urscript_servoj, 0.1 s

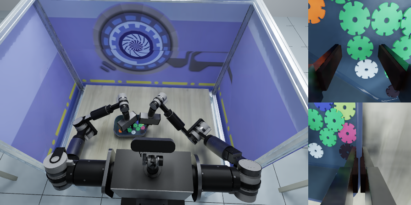R joints -42 113 50 -71 26 112 53, 413 67 54, -1 19 -98, 6 -98 -19, 2. L joints 24 83 -24 -89 115 -109 60, 403 195 22, 0 0 -100, 72 -69 -1, 43. Camera -195 -14 1281, 56 2 -83, 4 -100 0
servoj([-0.7291, 1.9804, 0.8651, -1.2454, 0.4614, 1.9482, 0.9211]) # right
rq_move(250) # right
servoj([0.4157, 1.4573, -0.4131, -1.5578, 2.0117, -1.8981, 1.0523]) # left
rq_move(108) # left

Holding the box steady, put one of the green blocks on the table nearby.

rq_move(255) # right
servoj([0.4252, 1.4529, -0.4057, -1.5549, 2.0193, -1.8878, 1.0626]) # left
rq_move(109) # left
